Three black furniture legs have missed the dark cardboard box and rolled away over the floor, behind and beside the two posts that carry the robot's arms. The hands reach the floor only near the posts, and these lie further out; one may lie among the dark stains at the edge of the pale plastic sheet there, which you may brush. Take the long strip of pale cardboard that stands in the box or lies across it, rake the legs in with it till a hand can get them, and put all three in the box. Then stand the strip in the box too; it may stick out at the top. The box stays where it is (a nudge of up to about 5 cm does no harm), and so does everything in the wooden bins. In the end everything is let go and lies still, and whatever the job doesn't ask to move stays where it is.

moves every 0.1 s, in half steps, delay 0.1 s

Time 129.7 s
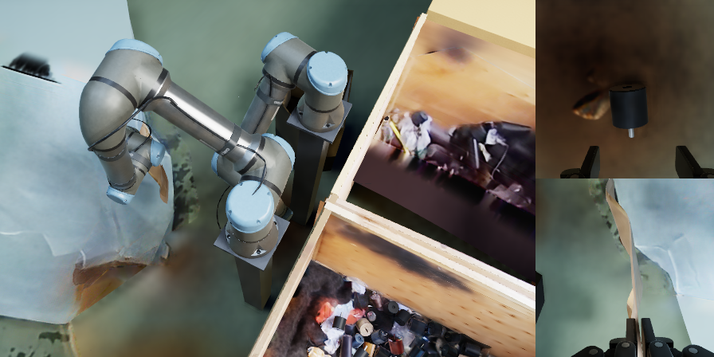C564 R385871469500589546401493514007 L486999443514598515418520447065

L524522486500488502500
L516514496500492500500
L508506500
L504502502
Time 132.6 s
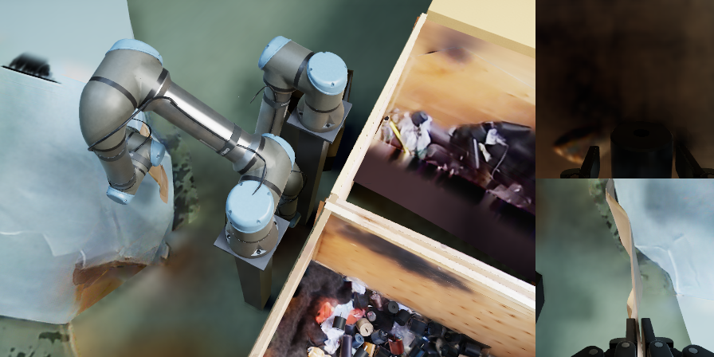C564 R385871469500589546401493514007 L493999444513598516421520442065

hold
hold
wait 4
L500498498500500500466
L500496500500500500466
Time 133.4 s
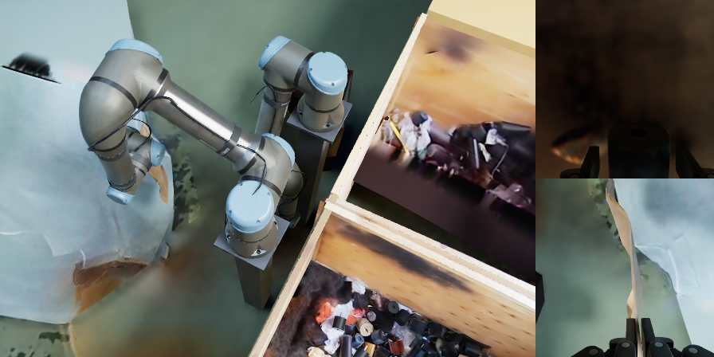C564 R385871469500589546401493514007 L492999444513598516421520442065

L500496500500498500467
L500498500500498500482
L498496498500500500484
L498492498500500500484
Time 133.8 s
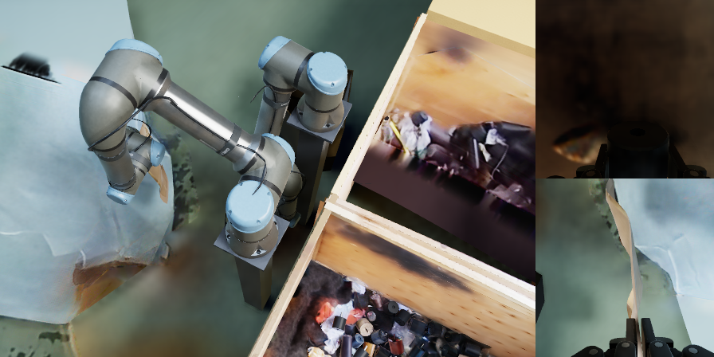C564 R385871469500589546401493514007 L492999444513598516421520441048

L498484498500500500484
L500478500
L500472500
L500470500
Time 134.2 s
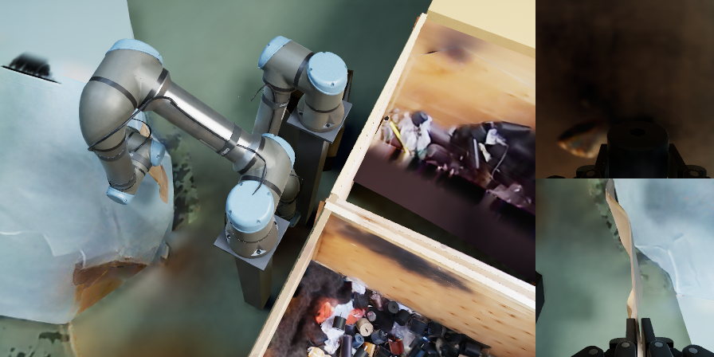C564 R385871469500589546401493514007 L492999444513598516421520441048

L500474498
L500480498
L500490498
hold
